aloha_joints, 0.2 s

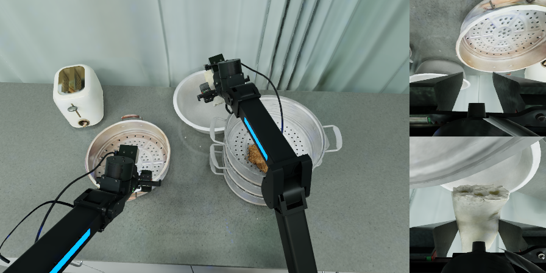R joints 18 140 135 -32 1 -6, 636 -52 256, 75 23 -63, -36 93 -9, 62. L joints -15 73 40 -14 -7 -7, 339 188 201, 66 -5 -75, 9 100 1, 44. Camera -5 -17 949, 54 1 -84, 0 -100 -1
[-0.259, 1.277, 0.700, -0.239, -0.118, -0.123, 0.53, 0.307, 2.442, 2.357, -0.553, 0.026, -0.110, 0.75]

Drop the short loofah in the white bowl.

[-0.259, 1.277, 0.700, -0.239, -0.118, -0.123, 0.52, 0.318, 2.469, 2.341, -0.480, 0.071, -0.067, 0.31]
